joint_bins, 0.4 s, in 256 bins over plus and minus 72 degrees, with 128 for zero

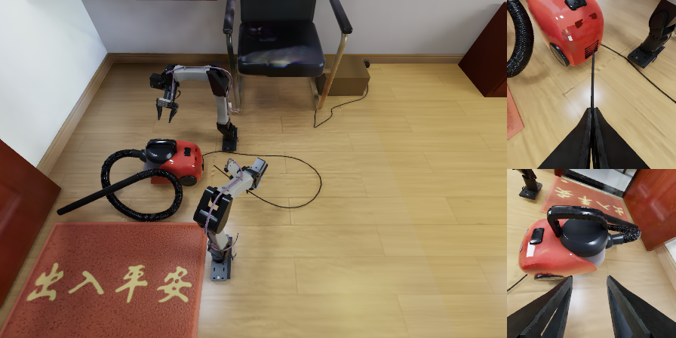R joints -10 88 81 -76 -55 -102, 300 -263 264, 22 79 -57, 95 -5 29, 46. L joints -120 90 60 -45 -49 -72, -43 19 153, 57 -53 -63, -66 -75 3, 4. Camera -146 661 1146, 0 -57 -82, -100 0 0

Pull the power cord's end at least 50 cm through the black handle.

128 128 128 128 128 128 129 159 93 117 141 159 184 0
